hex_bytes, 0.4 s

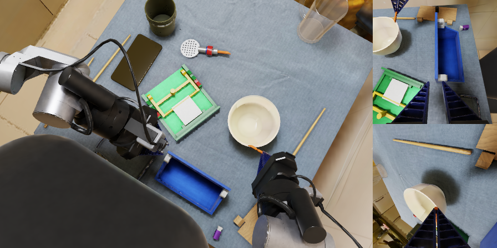R 190 800 59, 11 82 56, -43 54 -72, 4. L -56 782 75, 62 72 -32, -50 3 -87, 25. Camera 904, 0 99 17, 100 0 0

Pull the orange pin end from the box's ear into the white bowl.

6E05CD9646DF796807FFF6A79136869F781E7DFAB1
